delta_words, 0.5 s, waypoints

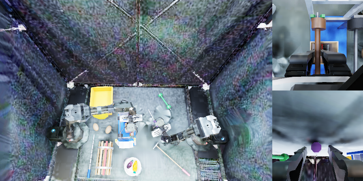R 144 1222 317, -32 63 70, -91 0 -42, 39. L -40 1120 275, 1 94 -34, -100 -1 -6, 12. Camera 1236, -1 89 45, 100 1 0

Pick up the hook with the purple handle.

R right 4 down 2 away 1 tipright 1 close 39 L away 1 tipaway 0 close 12
